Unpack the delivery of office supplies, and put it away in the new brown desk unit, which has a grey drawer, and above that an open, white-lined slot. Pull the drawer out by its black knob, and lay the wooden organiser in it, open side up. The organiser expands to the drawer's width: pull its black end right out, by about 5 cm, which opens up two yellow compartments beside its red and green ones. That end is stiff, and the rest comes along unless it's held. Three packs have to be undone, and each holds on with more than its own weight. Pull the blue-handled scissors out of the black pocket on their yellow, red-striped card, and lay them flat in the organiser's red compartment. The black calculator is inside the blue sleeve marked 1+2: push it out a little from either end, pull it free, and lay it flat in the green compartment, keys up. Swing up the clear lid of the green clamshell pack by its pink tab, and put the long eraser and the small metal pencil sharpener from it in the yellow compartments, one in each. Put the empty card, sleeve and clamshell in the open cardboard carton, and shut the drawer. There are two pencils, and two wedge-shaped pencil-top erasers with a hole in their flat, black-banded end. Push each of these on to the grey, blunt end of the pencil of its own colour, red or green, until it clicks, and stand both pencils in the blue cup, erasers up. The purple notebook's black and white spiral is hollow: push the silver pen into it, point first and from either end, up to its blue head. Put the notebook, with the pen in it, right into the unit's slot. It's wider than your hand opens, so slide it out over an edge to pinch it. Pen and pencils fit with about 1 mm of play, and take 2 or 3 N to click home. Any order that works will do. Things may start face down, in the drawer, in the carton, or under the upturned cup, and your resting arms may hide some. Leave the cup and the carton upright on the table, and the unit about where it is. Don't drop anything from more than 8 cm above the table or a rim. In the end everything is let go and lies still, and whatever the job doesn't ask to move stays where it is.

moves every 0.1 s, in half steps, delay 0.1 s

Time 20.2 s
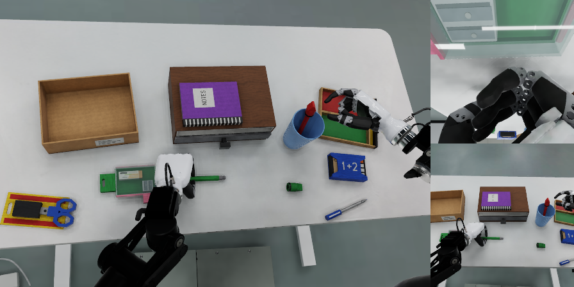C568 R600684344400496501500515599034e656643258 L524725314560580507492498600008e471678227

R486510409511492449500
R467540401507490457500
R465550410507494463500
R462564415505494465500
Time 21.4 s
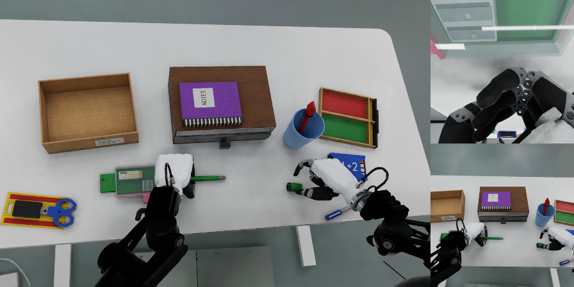C568 R587718309422563495495502600034e661641253 L524725314560580507492498600008e471678227

hold
R498510499
R498518499
R497522497501502498500
R497516497
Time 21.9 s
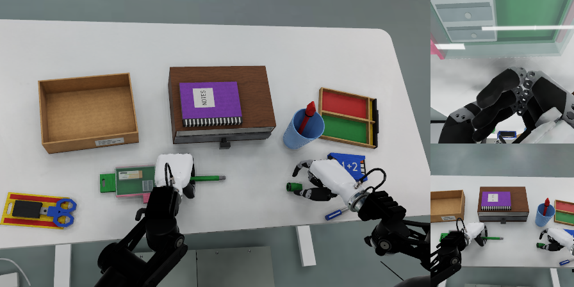C568 R587720310423563496496502600034e660643254 L524725314560580507492498600008e471678227

R496514495
R499514498
R499516498
R499514498
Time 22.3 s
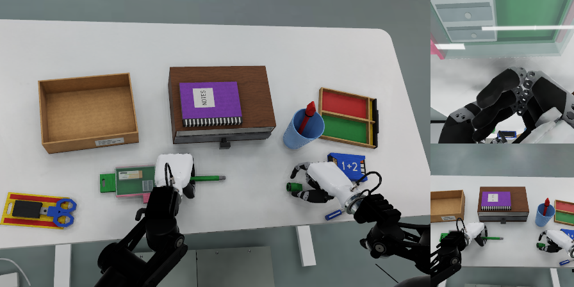C568 R587723309423564496497502600034e659645254 L524725314560580507492498600008e471678227

R499508498
hold
R498500499500498500463
R498500499500498500463
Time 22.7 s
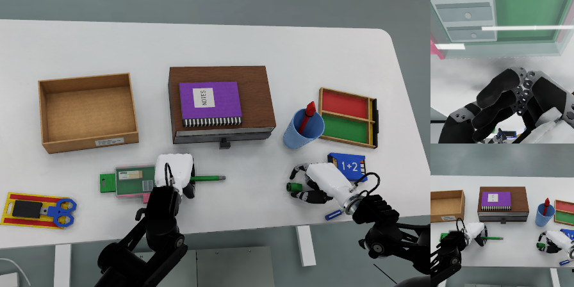C568 R587724309423564496496502600019e659645254 L524725314560580507492498600008e471678227

R500500500500500500485
R500500500500500500485
R500500500500500500485
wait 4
R498470501
R498442501
R473420501507480496490 L498470499
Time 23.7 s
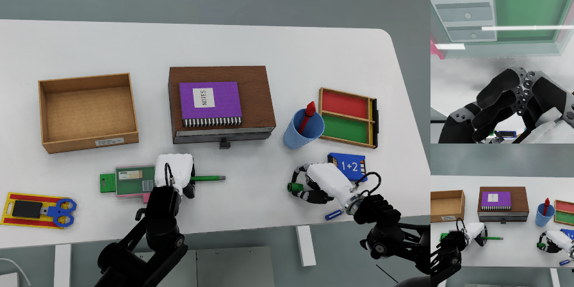C568 R585717308424565493493502600019e659641255 L524724313560580506492498600008e470677227

R453416496512460491490 L496440499
R424426496514458490490 L465426487493514498496
R410442496514462490490 L437428474484528496496e440470500
R395454489511464493490 L418436456475522500496e444468499
